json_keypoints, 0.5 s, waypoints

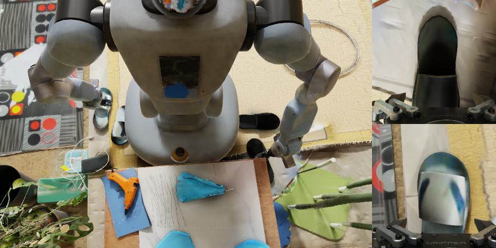R -189 -460 66, -22 -17 -96, 2 98 -18, 103. L 115 426 84, -2 -5 -100, 32 -95 4, 103. Camera 369 5 1441, -31 1 -95, 1 100 1
{"right": {"points": [-162.9, -439.3, 180.8, -190.3, -520.0, 76.4, -188.4, -399.2, 54.6]}, "left": {"points": [117.3, 432.0, 203.6, 134.8, 367.6, 86.5, 95.8, 483.8, 81.1]}}

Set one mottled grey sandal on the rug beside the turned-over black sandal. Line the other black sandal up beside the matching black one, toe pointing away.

{"right": {"points": [-162.8, -439.4, 181.3, -190.6, -520.3, 76.9, -188.0, -398.9, 55.1]}, "left": {"points": [113.7, 433.7, 187.6, 130.6, 369.4, 70.3, 92.1, 486.1, 65.3]}}
